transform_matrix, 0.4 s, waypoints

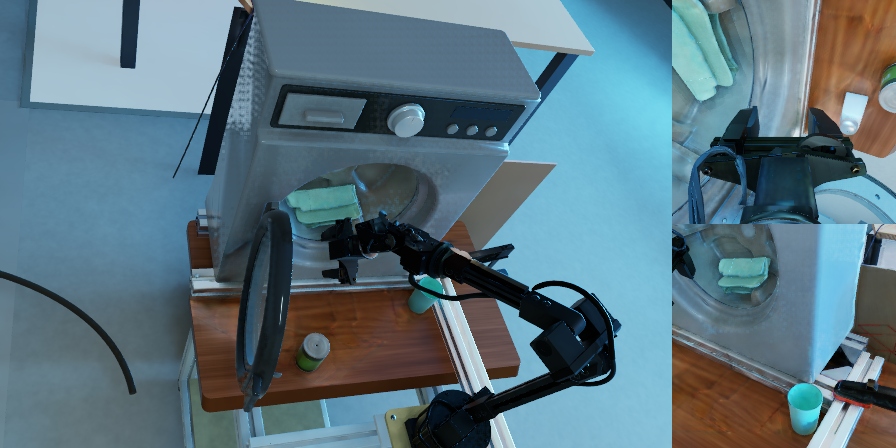R 272 152 172, 41 27 -87, -90 -2 -43, 46. Camera -203 497 918, 54 -37 -75, -21 -93 31
matrix: 0.136 -0.902 0.410 0.272 -0.964 -0.024 0.266 0.152 -0.230 -0.431 -0.872 0.172; gripper: 0.046

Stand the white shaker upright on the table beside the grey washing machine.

matrix: 0.108 -0.985 0.137 0.235 -0.932 -0.052 0.359 0.179 -0.347 -0.166 -0.923 0.143; gripper: 0.050
